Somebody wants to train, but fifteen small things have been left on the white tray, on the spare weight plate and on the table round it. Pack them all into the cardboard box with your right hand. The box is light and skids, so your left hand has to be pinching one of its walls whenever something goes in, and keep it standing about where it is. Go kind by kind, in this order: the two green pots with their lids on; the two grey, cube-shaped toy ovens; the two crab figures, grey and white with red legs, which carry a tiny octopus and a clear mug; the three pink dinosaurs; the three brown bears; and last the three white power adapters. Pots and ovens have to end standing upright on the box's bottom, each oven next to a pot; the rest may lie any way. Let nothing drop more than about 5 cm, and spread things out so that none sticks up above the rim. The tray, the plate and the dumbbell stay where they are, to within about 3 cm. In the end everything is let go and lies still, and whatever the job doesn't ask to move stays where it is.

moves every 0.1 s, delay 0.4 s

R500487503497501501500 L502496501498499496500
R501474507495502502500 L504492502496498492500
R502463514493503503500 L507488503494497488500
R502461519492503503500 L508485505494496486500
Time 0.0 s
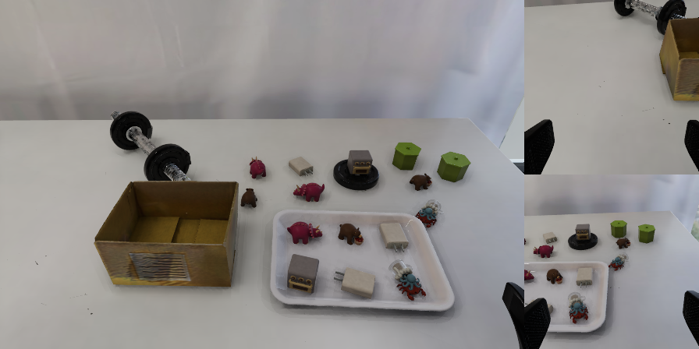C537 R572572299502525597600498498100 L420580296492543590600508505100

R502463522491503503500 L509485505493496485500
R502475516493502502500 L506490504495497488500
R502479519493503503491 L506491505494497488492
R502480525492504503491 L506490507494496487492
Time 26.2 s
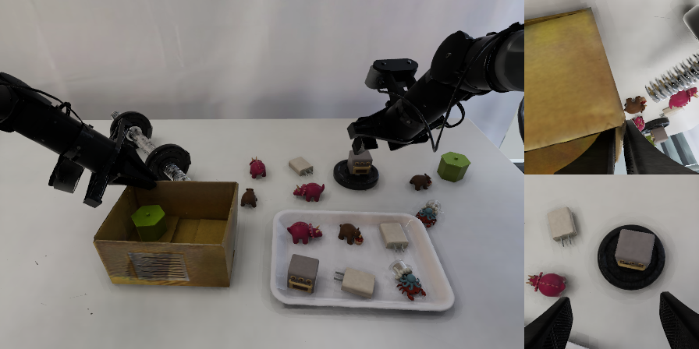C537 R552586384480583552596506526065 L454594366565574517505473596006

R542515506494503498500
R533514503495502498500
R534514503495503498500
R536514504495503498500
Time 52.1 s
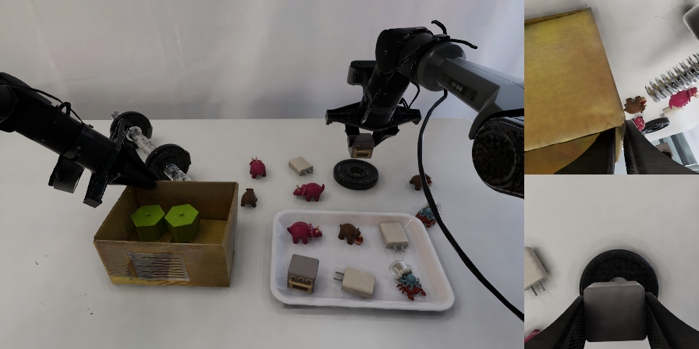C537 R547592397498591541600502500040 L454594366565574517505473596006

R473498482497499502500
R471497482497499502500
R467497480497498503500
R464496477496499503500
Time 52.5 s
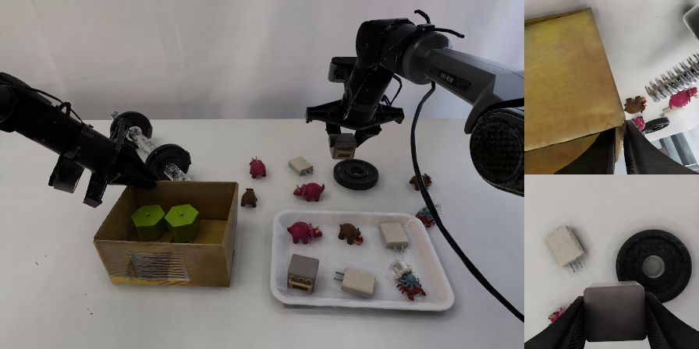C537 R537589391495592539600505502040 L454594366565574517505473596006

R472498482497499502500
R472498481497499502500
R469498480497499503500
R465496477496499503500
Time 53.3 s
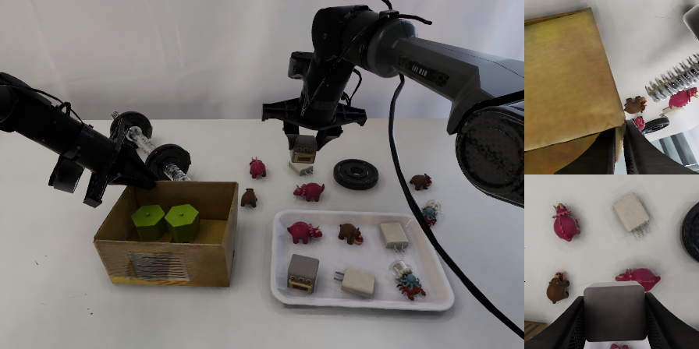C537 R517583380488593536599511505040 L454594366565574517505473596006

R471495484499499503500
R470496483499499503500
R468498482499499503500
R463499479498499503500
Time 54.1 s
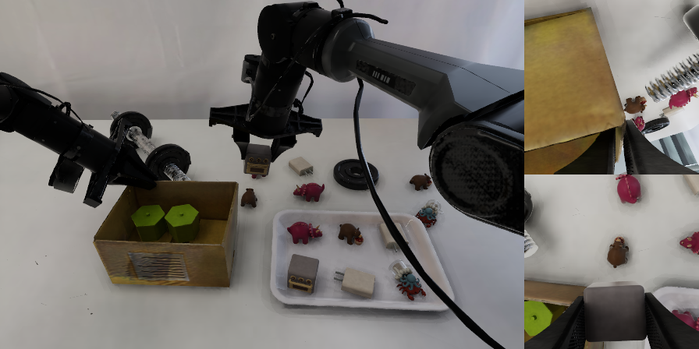C537 R497580368481593532598518507040 L454594366565574517505473596006

R471505485499499503500
R469506485499499503500
R465507484499499504500
R461507482499499504500
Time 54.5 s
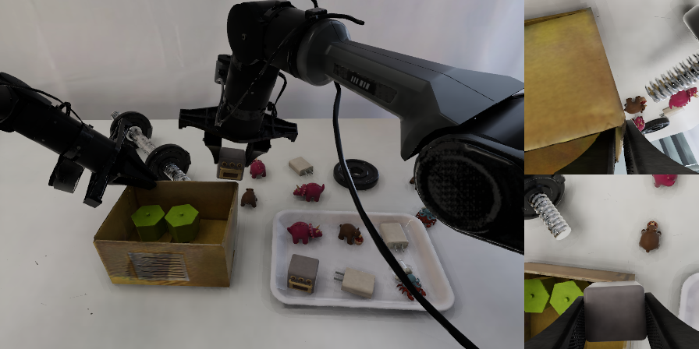C537 R487579362477592531597521509040 L454594366565574517505473596006

R470507486500499503500
R469507486500499503500
R466507485500499504500
R461507483500499505500
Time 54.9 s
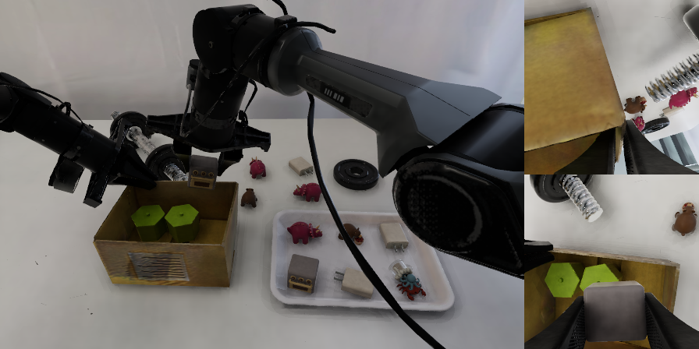C537 R476578356473592530596525510040 L454594366565574517505473596006

R470508486499499503500
R472516486499499502500
R473525485498499501500
R474531484497499500500
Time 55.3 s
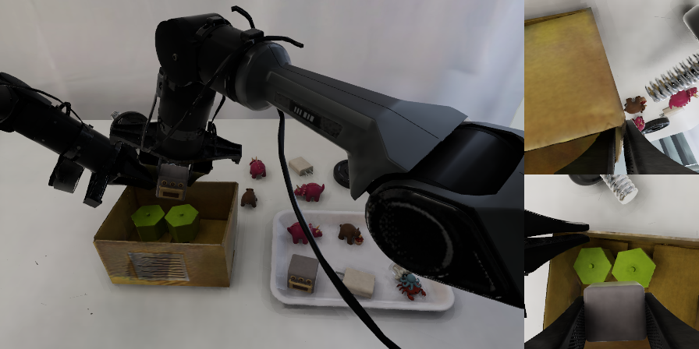C537 R466579351469591529595529511040 L454594366565574517505473596006

R480537489497499499500
R487539495497499498500
R494537500498500497500
R497534501498500497500
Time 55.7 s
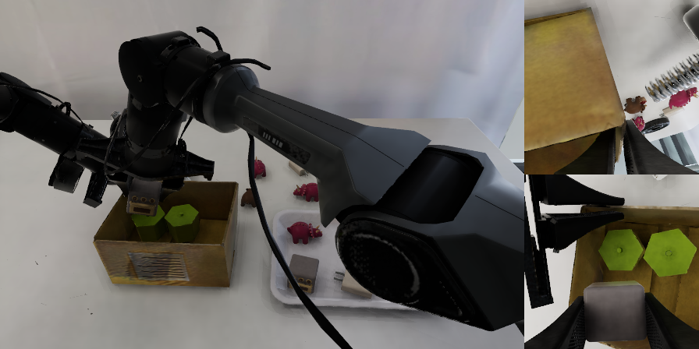C537 R456584344467591527594531511040 L454594366565574517505473596006

R497524501
R497520501
R497519500
R497520500
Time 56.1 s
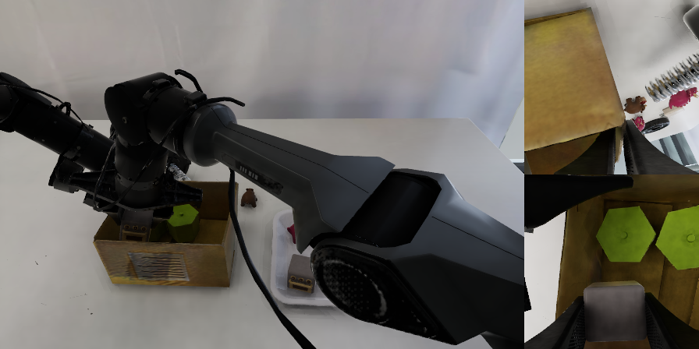C537 R454594342470592523595528511040 L454594366565574517505473596006

R497518500
R497516500
R497516500
R498517499
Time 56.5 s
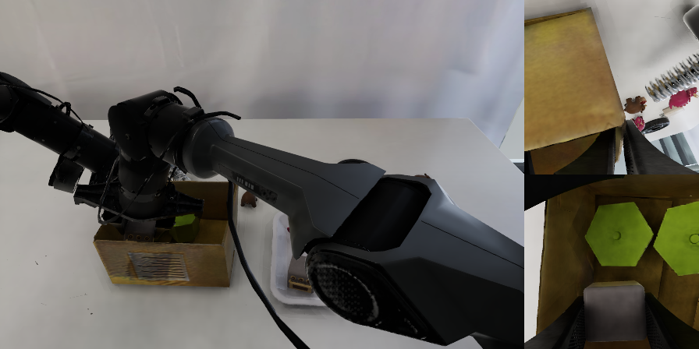C537 R454599343470593523595528510040 L454594366565574517505473596006

R498516499
R498514499
R498511499
R498509499500499500514
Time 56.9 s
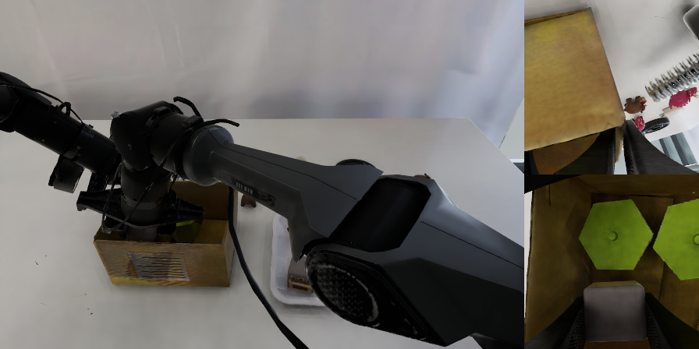C537 R453601343470592523595528510040 L454594366565574517505473596006

R498509499500499499509
R498509499
R499509499
R499508499
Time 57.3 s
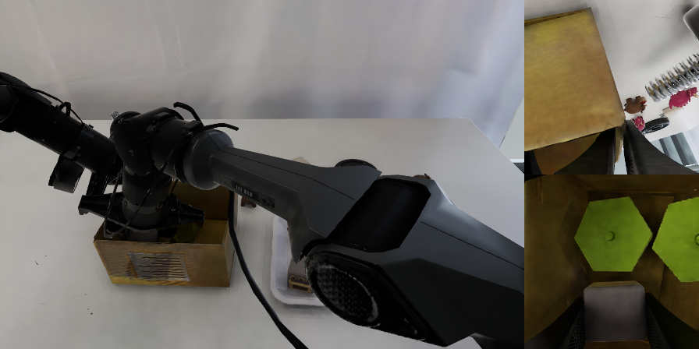C537 R453602343470592523595528510045 L454594366565574517505473596006

R499505500
R500503500
hold
hold
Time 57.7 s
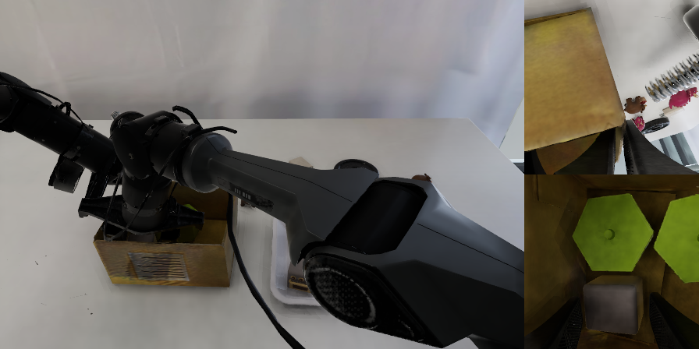C537 R453603343470593523595528511050 L454594366565574517505473596006

hold
R503488501
R506477501
R509457502501501501500
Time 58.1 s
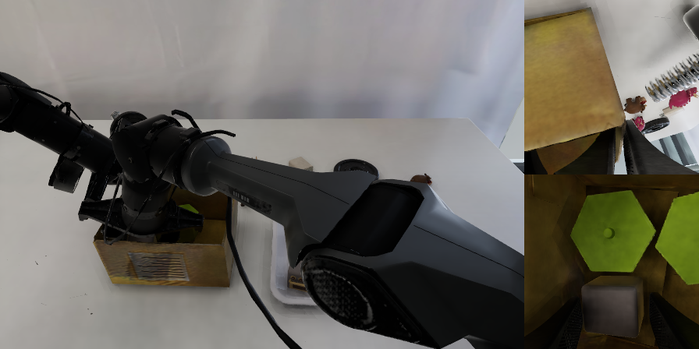C537 R453604343470593523595528511050 L454594366565574517505473596006

R511440504502502503500
R525447501500504500504
R537463497497506496500
R543480494495507493500
R547495492494508492500
R549501491495508492500
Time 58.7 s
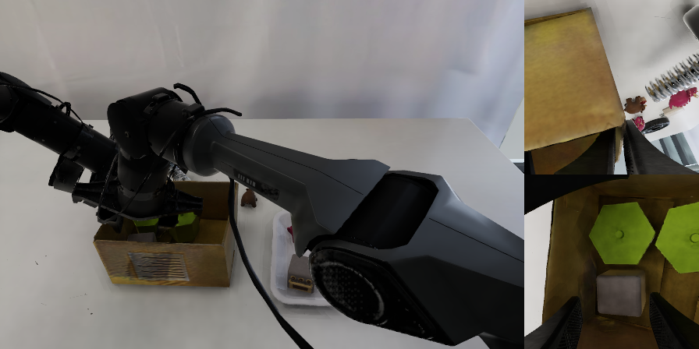C537 R454593343469592524595529512050 L454594366565574517505473596006

R549502492496509493500
R547500494498509495500
R547500495498509495500
R546501495498509495500
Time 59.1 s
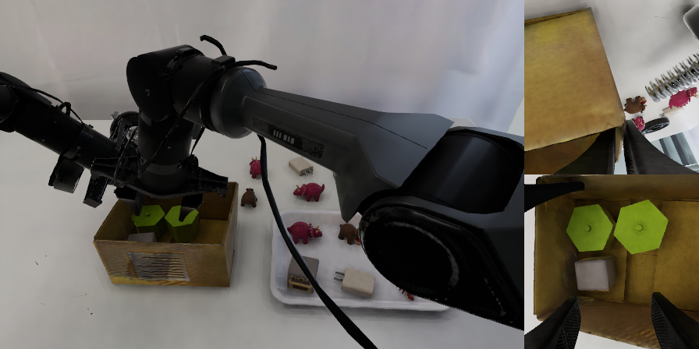C537 R466586340476595522597524505053 L454594366565574517505473596006

R546502495498510495505
R546503494497510495505
R546503494497510495500
R545503494498510494500
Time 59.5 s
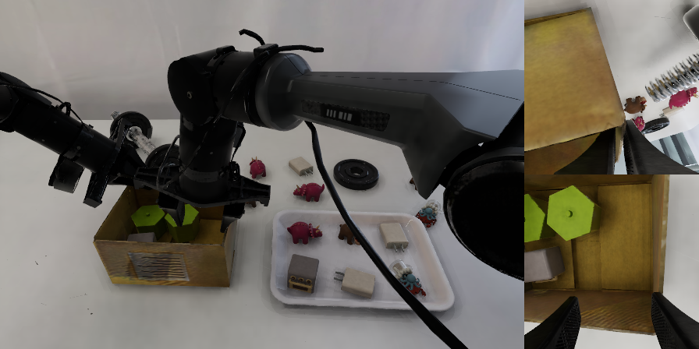C537 R481588337484597519599517496053 L454594366565574517505473596006

R541503494498509495500
R536502495498508495500
R530502497499507496500
R523501498499505497500
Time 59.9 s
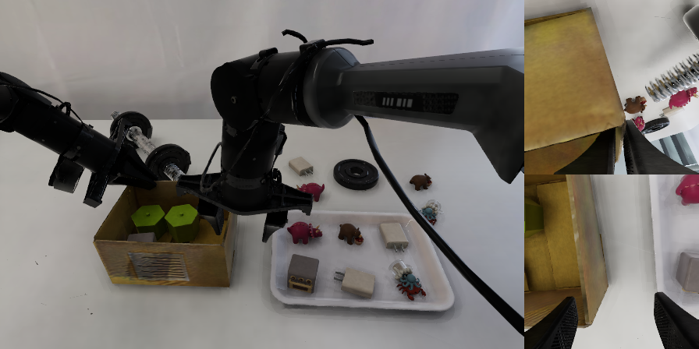C537 R495590334492598517599510487057 L454594366565574517505473596006

R520500498499505498500
R517499499500504498500
R516499499500504498500
R514499499500504498500
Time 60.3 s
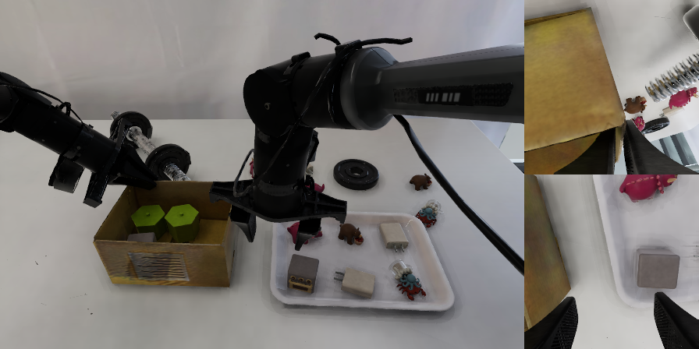C537 R506591332499599514598504480057 L454594366565574517505473596006

R514500499500504499500
R514499499500504499500
R514499499500504499500
R511499500500503499500
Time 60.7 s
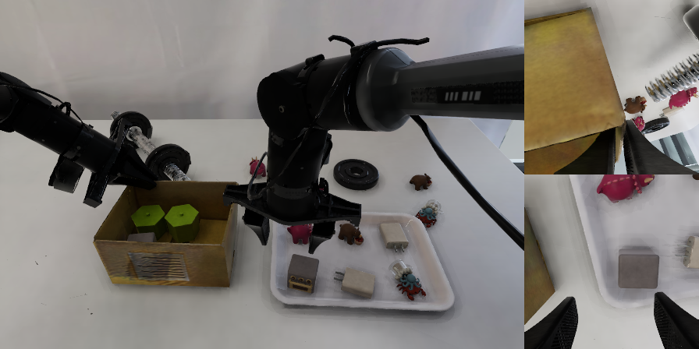C537 R510591331500599514597503478057 L454594366565574517505473596006

R508499501
R506498501
R505498501
R505498501
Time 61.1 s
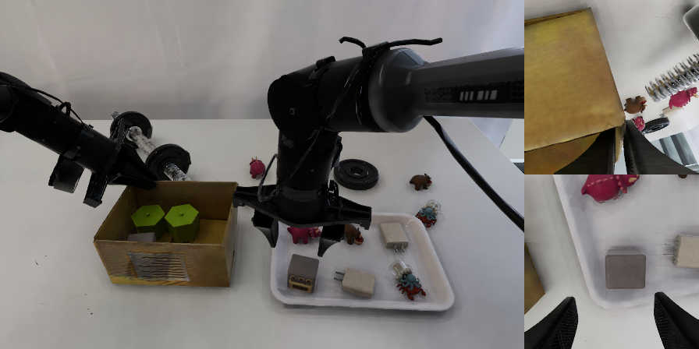C537 R513592330502599513597502476057 L454594366565574517505473596006

R505498501
R504499501
R503499500
hold
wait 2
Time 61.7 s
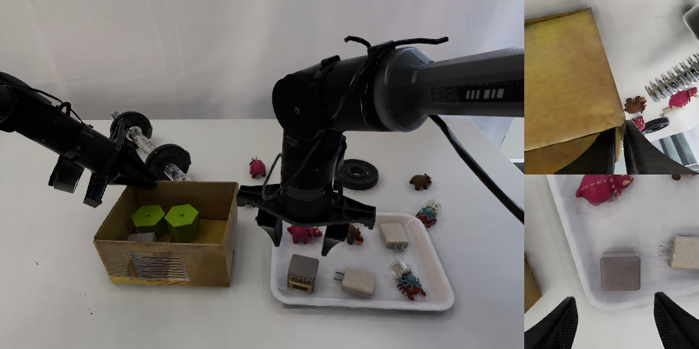C537 R514592331502599514597502475057 L454594366565574517505473596006

hold
R501510501
R501520501
R501529503500501500500
R501533504
R501530504499502500500
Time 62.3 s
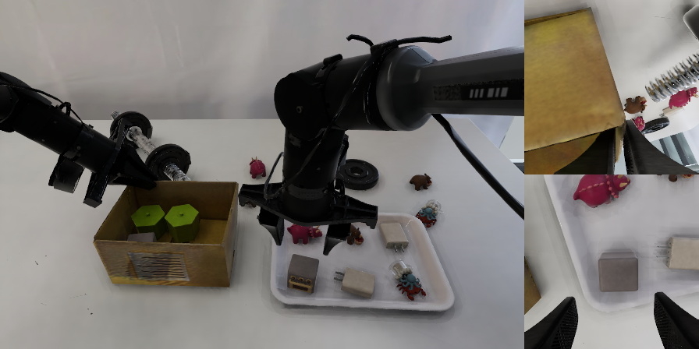C537 R515592331502599514597501474057 L454594366565574517505473596006

R500525504
R500521503
R499518502
R500516502
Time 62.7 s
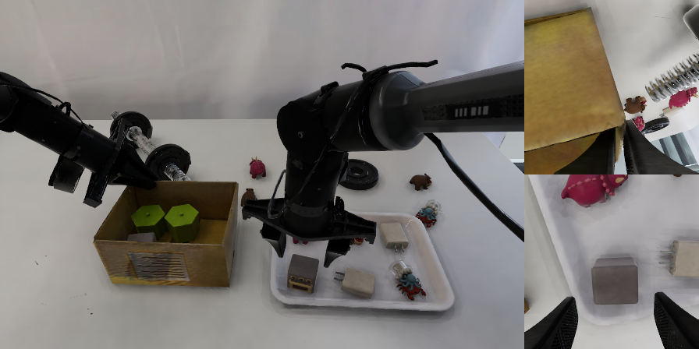C537 R515600331503599513596501473057 L454594366565574517505473596006

R500514502
R500511501
R499508500
R499506500500500500495
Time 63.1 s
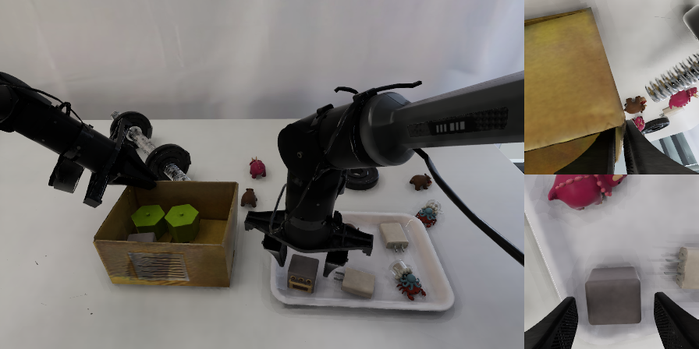C537 R516605332503599513596501472057 L454594366565574517505473596006

R499505500500500500495
R499505500500500499492
R499504500500500499492
R499503500500500500492
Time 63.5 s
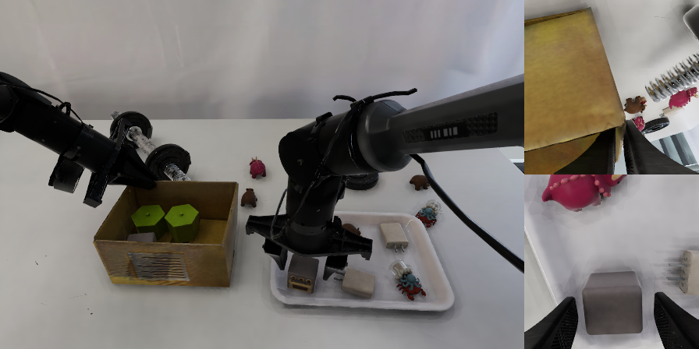C537 R516606332503599513596501472056 L454594366565574517505473596006

R498502500500500500492
R498501500500500500492
R498501499500500500492
R499500499500500500492
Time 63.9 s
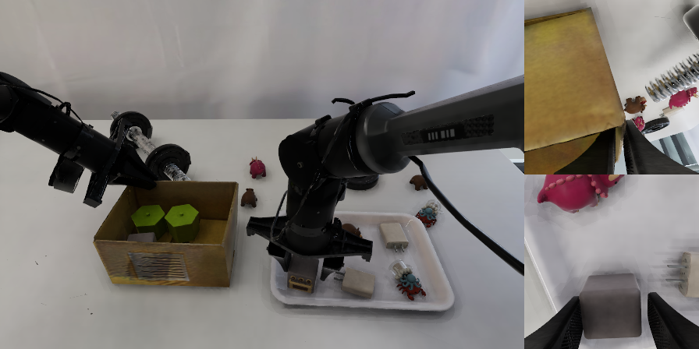C537 R516607332503599513596501471045 L454594366565574517505473596006

R499500500500500500495
R500500500500500500495
R500496500500500500506
R500491500
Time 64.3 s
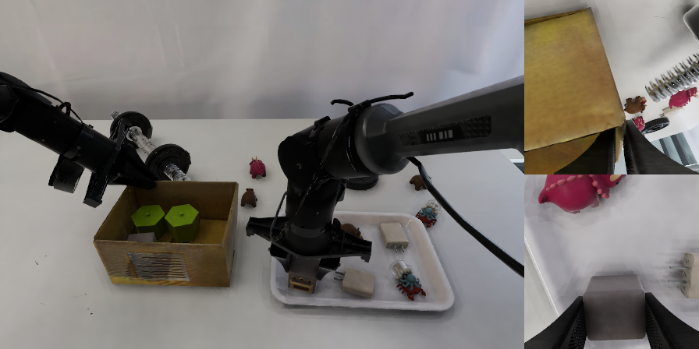C537 R516608332503599514596501471040 L454594366565574517505473596006

R500492500
R500493500
R499493500
R500493500
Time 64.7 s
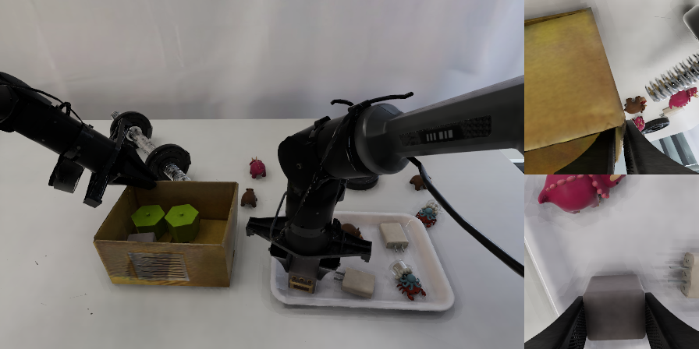C537 R516607332503599514596501471040 L454594366565574517505473596006

R500493500
R500493500
R500494501
R500495501
R500497501
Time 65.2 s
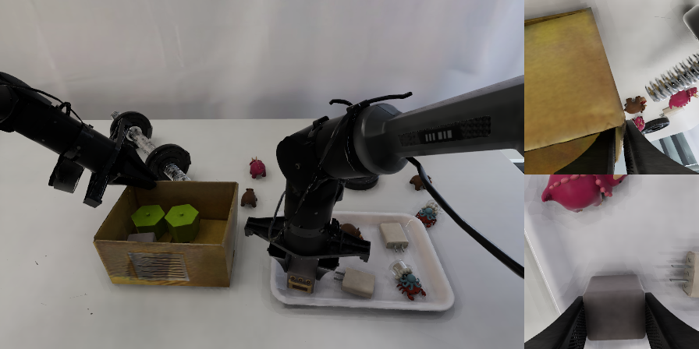C537 R516607332503599514596501471040 L454594366565574517505473596006

hold
hold
hold
hold
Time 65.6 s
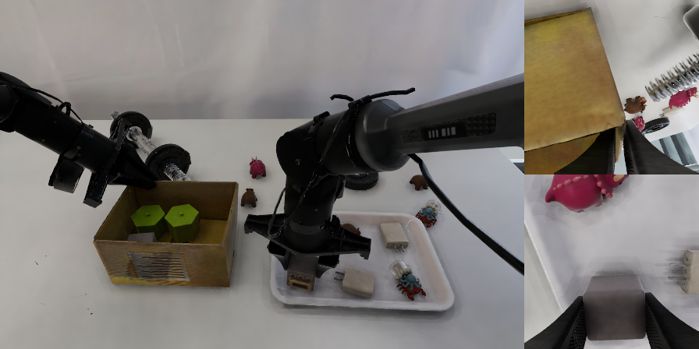C537 R515606332503599514596501471040 L454594366565574517505473596006

R500488499
R499475498
R493457499500498502500
R487446500500496504500
R473448503500493505500
R462453505500491507500
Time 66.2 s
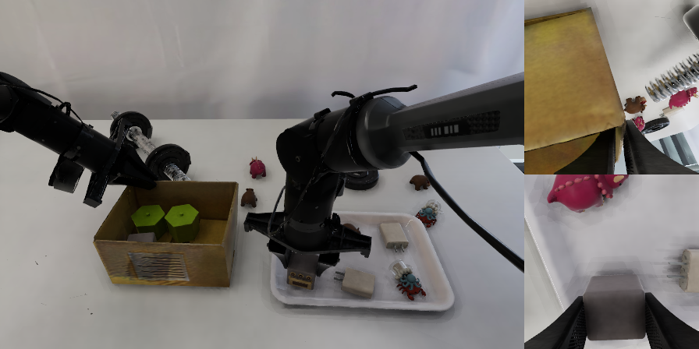C537 R515603332503599514596501471040 L454594366565574517505473596006

R456470506501492507500
R454487505500492506500
R456498506500493505500
R456504507501493506500
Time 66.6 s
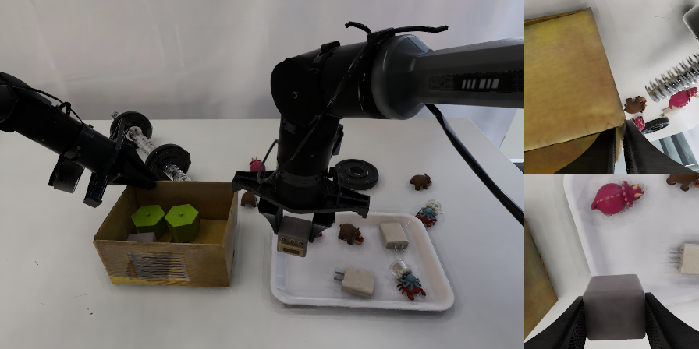C537 R510586334498599516596506474040 L454594366565574517505473596006

R455505508502494506500
R455505509502494507500
R453505510503494507500
R453505510503494507500
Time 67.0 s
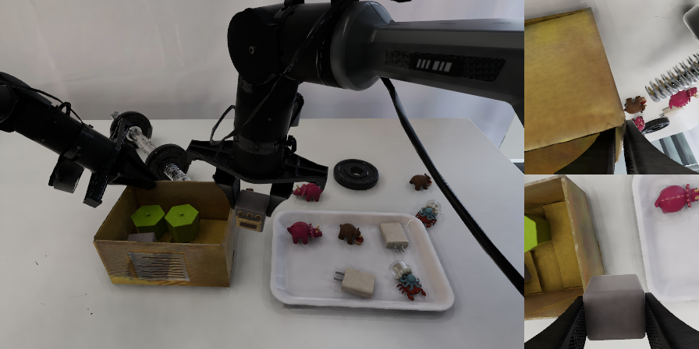C537 R494579337488598518597515483040 L454594366565574517505473596006

R453506509503494507500
R459517506501495505500
R464529503499495503500
R472532501498496501500
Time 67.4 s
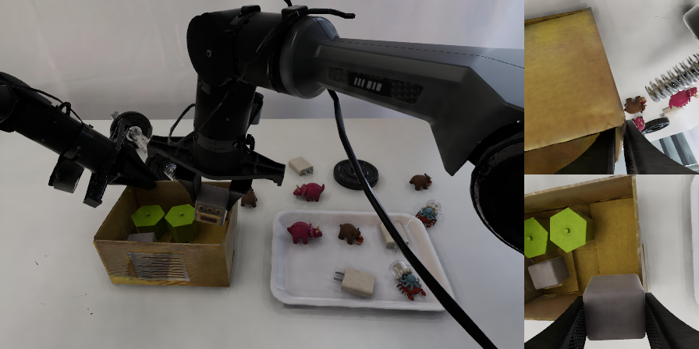C537 R482580340481596520597521489040 L454594366565574517505473596006

R481536499497497499500
R489534499497498498500
R493531499497499497500
R494528500497499498500
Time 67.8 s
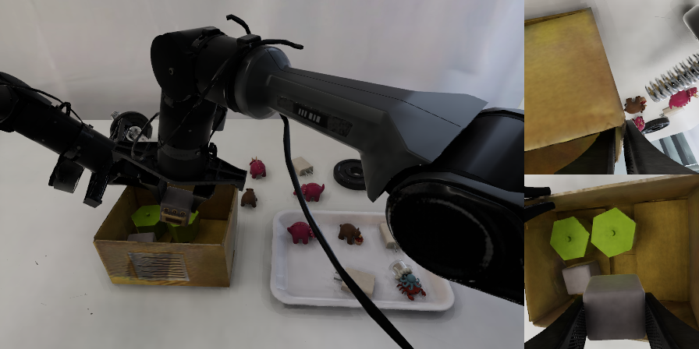C537 R469585343476595520596526493040 L454594366565574517505473596006

R495519499
R496516498
R496515499
R496516499
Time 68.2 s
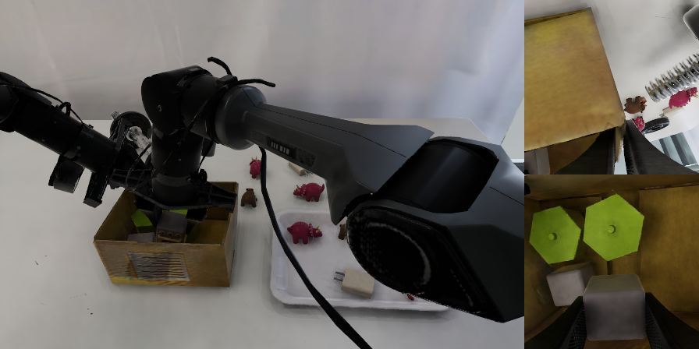C537 R467595342479596516597523494040 L454594366565574517505473596006

R496517499
R496517499
R495517499500499500500
R495517499
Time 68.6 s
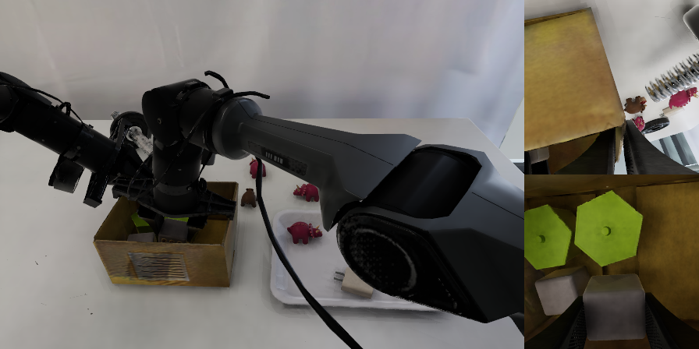C537 R467599342480597515597521493040 L454594366565574517505473596006

R495514498
R496510499
R496508499
R497507499499499500514
